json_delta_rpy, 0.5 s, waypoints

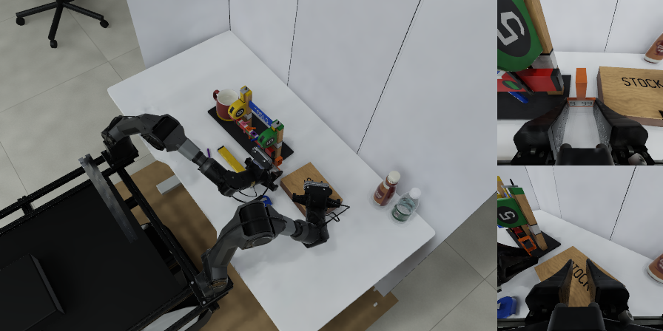R 416 -272 102, 67 66 -34, 71 -70 1, 22. L 365 -124 52, 87 5 -49, 6 -100 1, 39. Camera -151 -672 1291, 31 42 -85, 81 -59 0

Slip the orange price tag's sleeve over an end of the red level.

{"right": {"position": {"x": -0.1, "y": 0.1, "z": 0.1}, "rotation": {"roll": 0.1, "pitch": 0.0, "yaw": -0.1}, "grip": 0.23}, "left": {"position": {"x": 2.0, "y": 7.1, "z": 4.2}, "rotation": {"roll": 0.3, "pitch": -0.4, "yaw": 0.3}, "grip": 0.00}}
